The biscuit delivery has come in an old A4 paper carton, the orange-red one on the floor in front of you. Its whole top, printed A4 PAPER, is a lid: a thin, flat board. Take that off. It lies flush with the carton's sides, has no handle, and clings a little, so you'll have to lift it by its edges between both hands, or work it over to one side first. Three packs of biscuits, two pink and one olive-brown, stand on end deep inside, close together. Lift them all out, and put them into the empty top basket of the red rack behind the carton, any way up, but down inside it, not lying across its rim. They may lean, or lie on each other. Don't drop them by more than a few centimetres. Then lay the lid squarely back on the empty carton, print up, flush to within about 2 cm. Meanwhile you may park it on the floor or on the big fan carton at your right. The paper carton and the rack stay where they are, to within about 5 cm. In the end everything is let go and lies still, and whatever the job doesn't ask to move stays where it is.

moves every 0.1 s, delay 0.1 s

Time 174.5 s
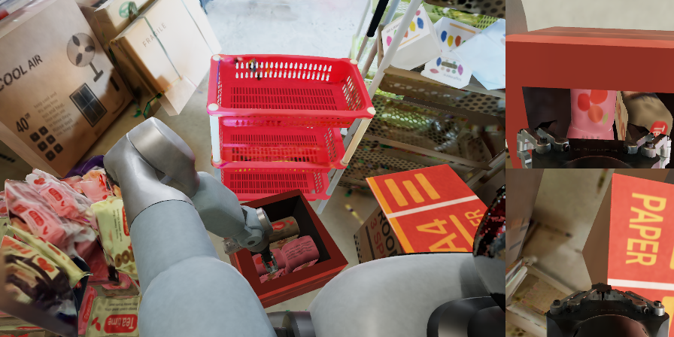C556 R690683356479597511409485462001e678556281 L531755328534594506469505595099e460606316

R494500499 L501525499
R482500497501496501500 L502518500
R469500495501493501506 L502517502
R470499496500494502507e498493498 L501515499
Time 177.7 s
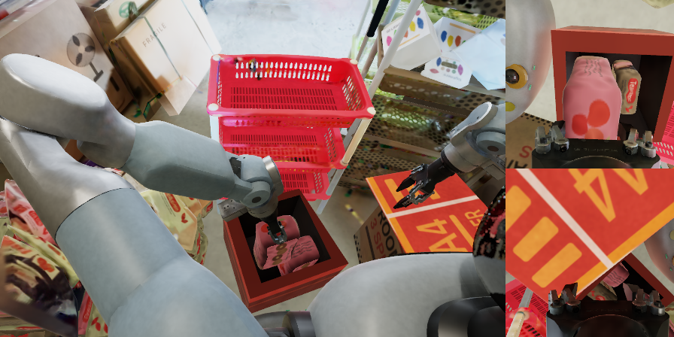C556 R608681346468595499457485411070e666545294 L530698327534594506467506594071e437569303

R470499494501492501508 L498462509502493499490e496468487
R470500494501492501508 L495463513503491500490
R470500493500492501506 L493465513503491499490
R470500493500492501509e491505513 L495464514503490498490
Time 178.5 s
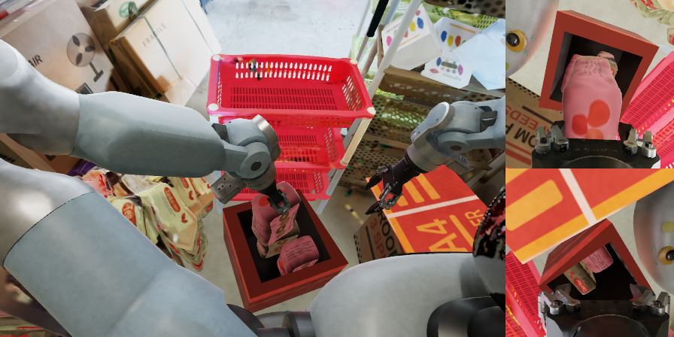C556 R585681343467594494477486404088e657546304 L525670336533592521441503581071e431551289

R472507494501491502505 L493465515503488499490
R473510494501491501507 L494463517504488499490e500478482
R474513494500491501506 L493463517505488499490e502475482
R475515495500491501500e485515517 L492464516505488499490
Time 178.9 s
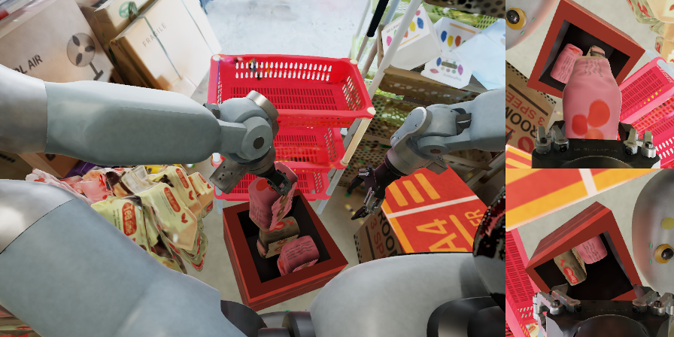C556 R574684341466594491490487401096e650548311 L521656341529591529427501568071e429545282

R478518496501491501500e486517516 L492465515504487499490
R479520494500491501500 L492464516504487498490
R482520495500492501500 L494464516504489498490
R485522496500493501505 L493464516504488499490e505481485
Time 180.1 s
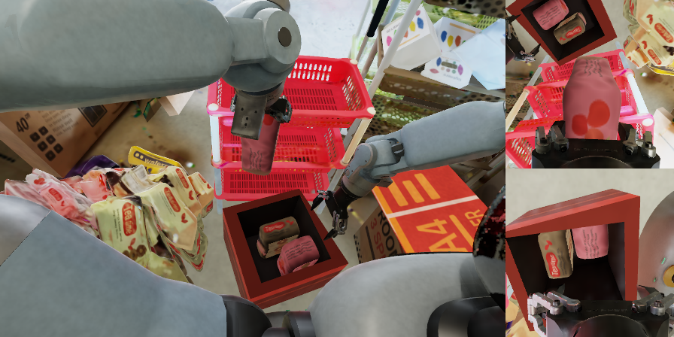C556 R559712338467593483523491403103e632568327 L510617357510586550402500519071e434526267

R495516498500496500500 L497475512503493499490
R496513499500497500500 L497479510503494499490
R496513499500497500500 L497480508502494499490
R497514496 L497479509503495499490
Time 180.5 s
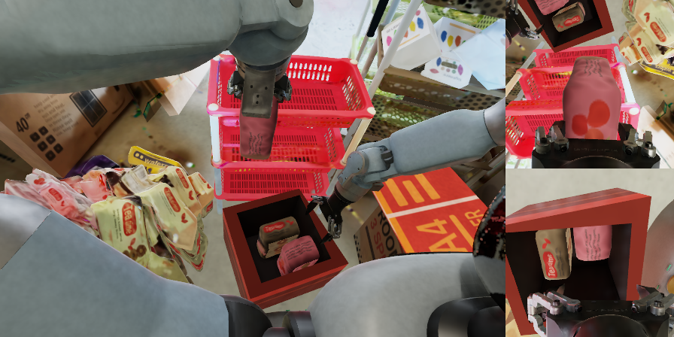C556 R557719338468593482529491405103e628574329 L508609360505585553400501508071e436524266

R498511497500498501500 L498482509503496500490
R498509498 L498485507502496500490
R498508498500498500500 L499487506502497500490
R497506498 L499488505502498499490e499501501
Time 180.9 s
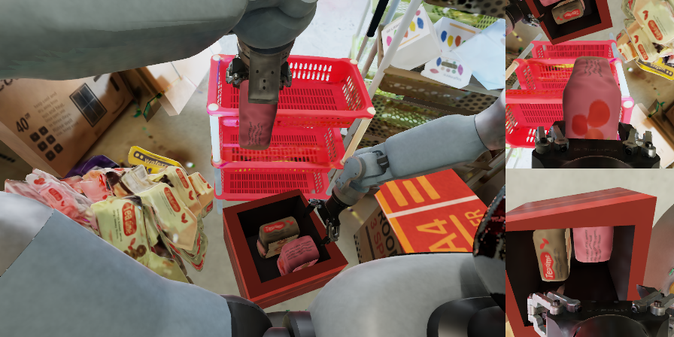C556 R556723337468593482531492405103e627577330 L507604362502584555400502502071e437522265

R498505498e502509499 L499490504501498499490e498502501
R499505498e504509499 L499492504501498499490
R497504497499499501500 L500492504501498500490
R497504498 L500491504
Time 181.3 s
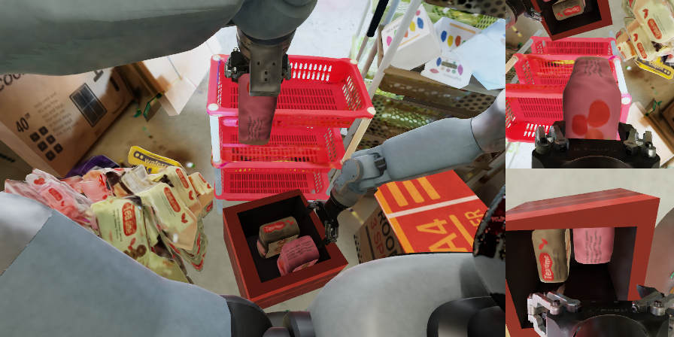C556 R556725337468593481532492406103e627579330 L506601363501583555400502499071e437522265

R497503499 L500491504502499500490
R497502498 L500494503
R498501498 L501496501
R498500498 L501496501
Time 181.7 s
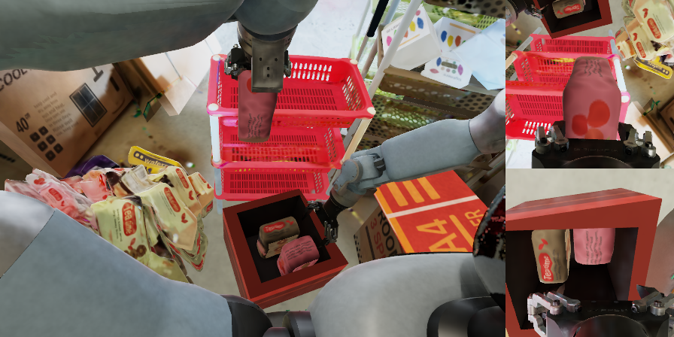C556 R556726337468593481533492406103e627580330 L506600364501583556400502498071e438522265

R498500498 L501496502
R498500498 L500496502
L500497501
L500497501
hold
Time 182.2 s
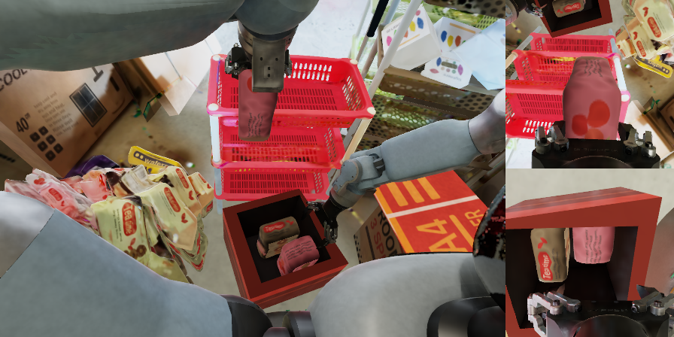C556 R556726337468593481533492406103e626581330 L506599364501583556400502498071e438521265

hold
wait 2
R500515500 L499500515
R501529500 L499500530
R503535500 L498501535
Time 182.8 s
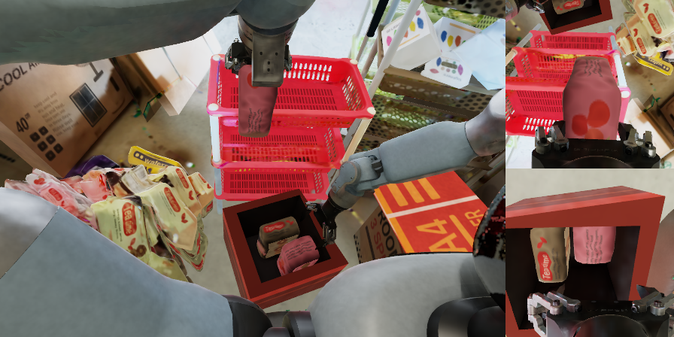C556 R555729336467592480534492406103e625583330 L506599368501582557400502498071e439522267

R504534502 L498502534e505508527
R503534503 L498502535e505511528
R504534502e498533495 L499502536
R504533502e500534493 L499501537
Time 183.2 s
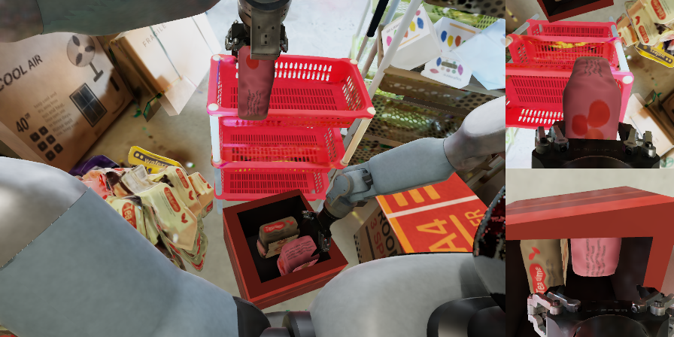C556 R555743336467592480534492406103e622595330 L505599382500582557400502498071e442524277

R502529502 L498501535
R502527503 L497501535e509511525
R501526503 L498501536e509513526
R502525502 L499501534
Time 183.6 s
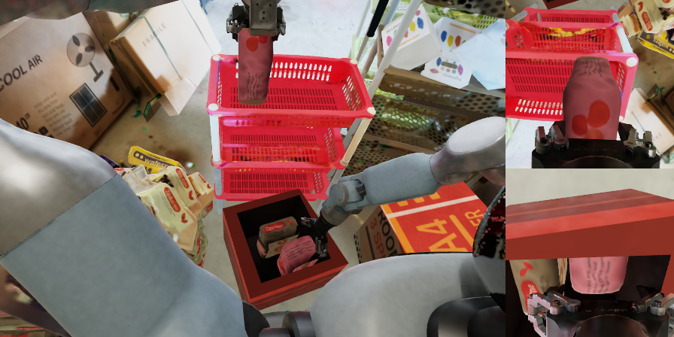C556 R556754336467592480533492406103e620606328 L505599397500582557400502498071e447526286

R502521502e500523492 L499502534
R502517502e502521491 L498503536
R501514502 L497504535
R502508503500500499477 L498513531499499499490
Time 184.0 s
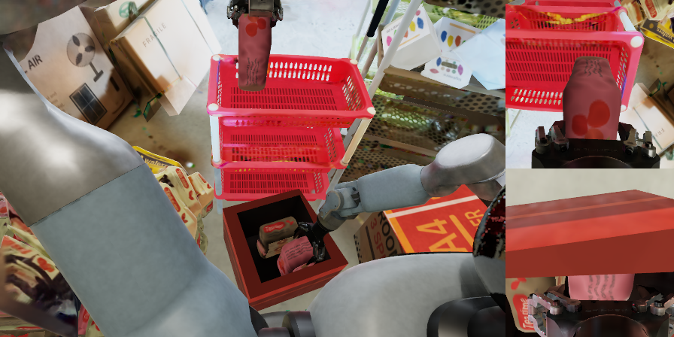C556 R555762336468592480534492406103e619614325 L505599411501582557400502498071e452529295

R501503502500499499477 L498521529498499499490
R501500502501500500484e506504497 L498523523
R502501501501500500460e508504496 L498528513497500500490
R501500501500501500460 L498535506497500500490
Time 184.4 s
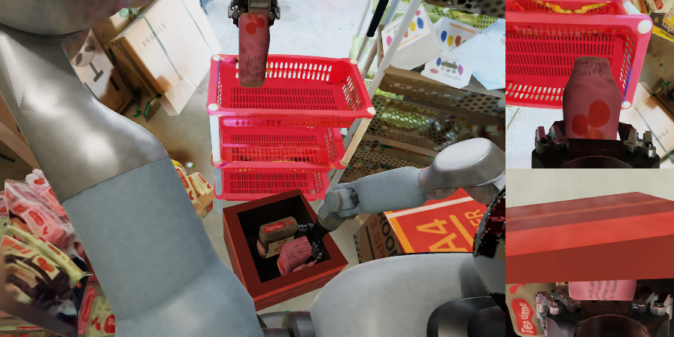C556 R556763336468593480534492406090e619616324 L505606421501583555400503498071e457534303

R501500501500501500460 L499539504497500500490
R501486501 L499540502497500500490
R501472501 L500539500497500500490
R499469503 L499534498497499500490
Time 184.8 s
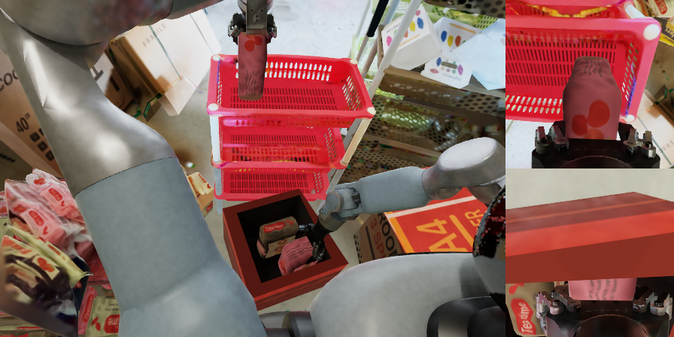C556 R557761336469593480533491406089e621614324 L504620423501585552400503498071e458539307

R496467503e519481502 L500526499e499513507
R496463501e522479501 L500520499
R495459501 L501512499500500500526
R494458503 L501505499500500500526
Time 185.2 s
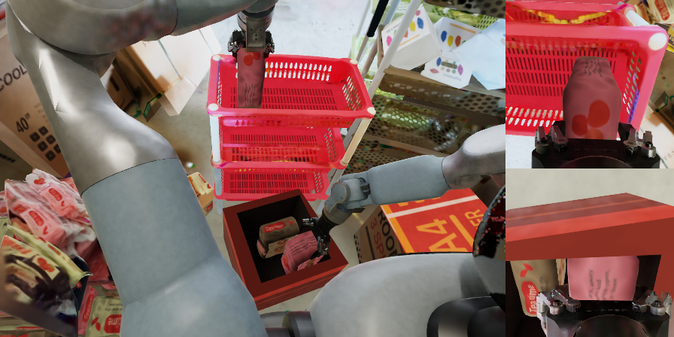C556 R557749336469593480533491406089e628605325 L504630423500586551400502497071e458544310

R495459502 L501502499499501500523
R495459502 L500503498499501500508
R495453502 L501489486e497486490
R495447502 L502476472e491477480
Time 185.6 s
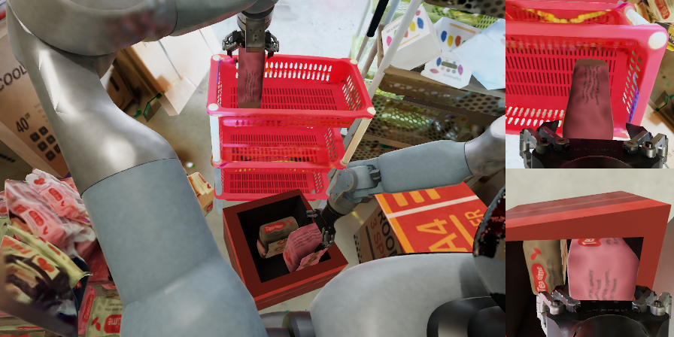C556 R557734336469593480533491406089e634594326 L504629422501586551400502497096e457543309

R495450503 L500473468
R495455503 L501481468500502500500
R496467501e514486494 L502491473499503500500
R495466502e514487494 L501503473499505501500
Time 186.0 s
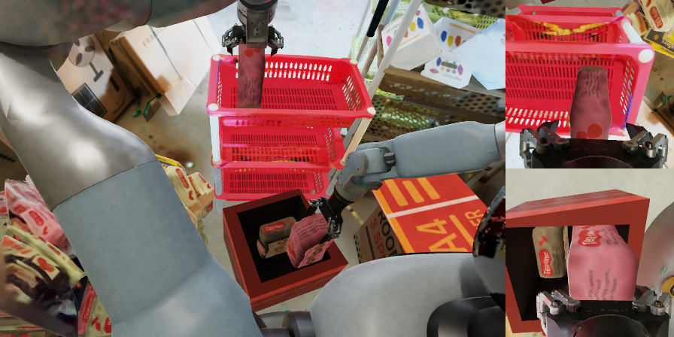C556 R557717336469593480533491406089e640583325 L505619411502586551400503499096e452536301

R496462502 L502514468499507501500
R495458504 L502519464499508500500
R495458505 L502522464499508500500
R496458503 L502523465499509501500
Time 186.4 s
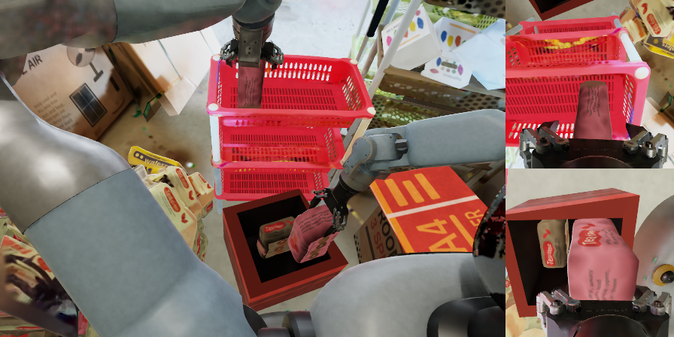C556 R557703336469593480533490406089e644576322 L505622399506586551400502508096e444536294

R496458504501501501490 L503524465498509501500
R497459507502505502490 L503525466498509501500
R498459509502509502490e523488484 L504527468499509501500e481515489
R499459509502510502490e523489483 L504528468498509500500e482516490
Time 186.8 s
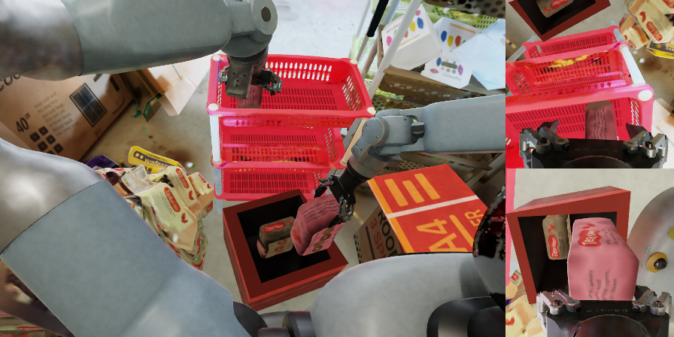C556 R557689337468593482528491404089e649568318 L506630387510586551402500521096e437539289

R498459510503512503490 L508531470498509500500
R499460513504516503490 L507533472498509501500
R500460513504518503490 L508536474498510500500
R499459512503517503490 L508536478498509500500
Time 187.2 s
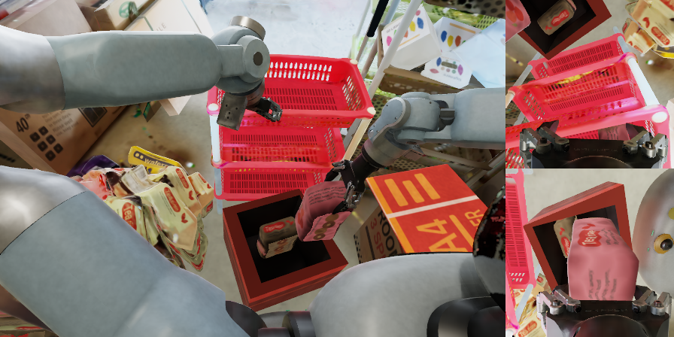C556 R559675341463593492506494400089e658565311 L509641378517586549406499533096e432545286

R499459512503517503490e515482481 L509538480498509500500
R500460514504518503490e513480481 L511539482498509501500
R503461514505518502490 L510540485498508501500
R502462512504519503490 L512539487498509501500
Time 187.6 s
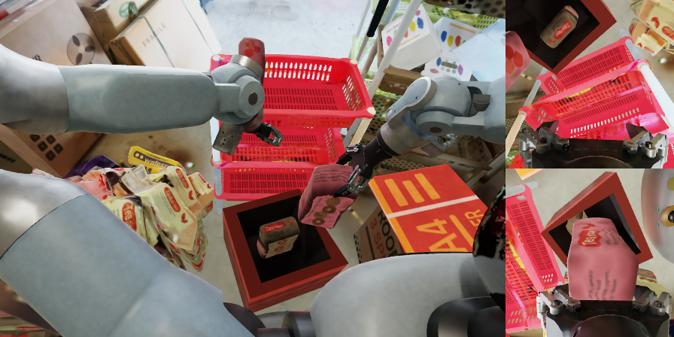C556 R560661346460592505478496402089e664559304 L513654372522586547411498545096e430551288

R500460512504518503490e502466482 L511540487498509501500
R503462513505518502490e500466483 L510540488498508501500
R503463514505518501490 L509540487498508501500
R501463512504517502490 L510539488498509501500
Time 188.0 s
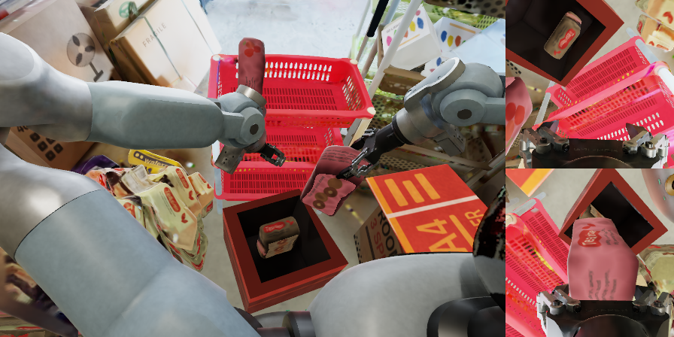C556 R561647350461590520451498413089e666548297 L518667369527586544418497557096e432556294

R500462512504518503490 L510539488498508501500
R500460514505518503490e494470484 L509539489498508501500e504523513
R500460513505517502490e490465484 L509539488498509501500e504525513
R502460514505518501490 L510538489498508500500
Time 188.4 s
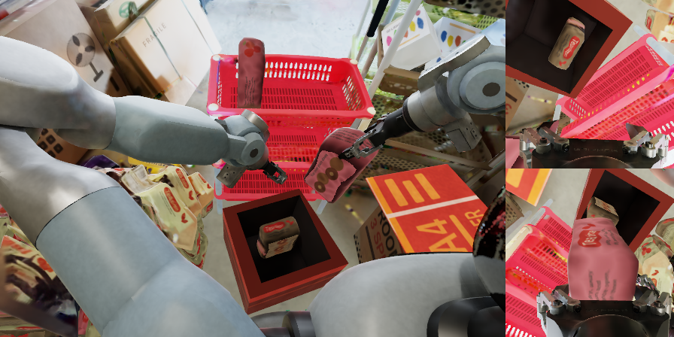C556 R562634354466588532428498430089e664540292 L522682366531586539426496567096e435562300

R502461514505518502490 L511538490498508500500
R501460513505518502490 L509540490498508501500
R501459513505518502490 L508540491499508502500
R501458515505518502490 L509539491499508501500
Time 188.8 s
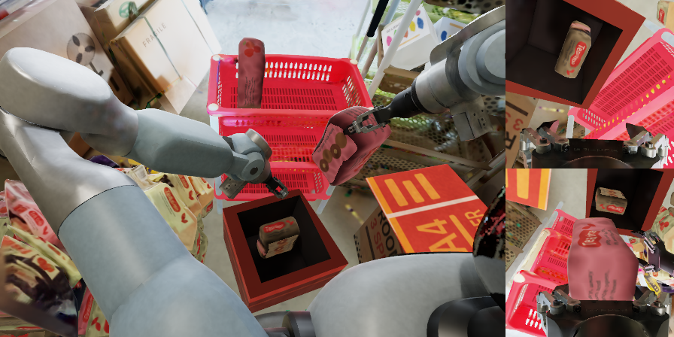C556 R564621358476587543411499454089e659528287 L528695363536586535434496575096e440570306

R501457516505518502490 L509539490498508501500e510526511
R500456515505517502490e489486494 L507539491498508502500e510527510
R499456515505516503490e491490497 L509539493498508501500
R498457515505516503490 L511538494499508501500
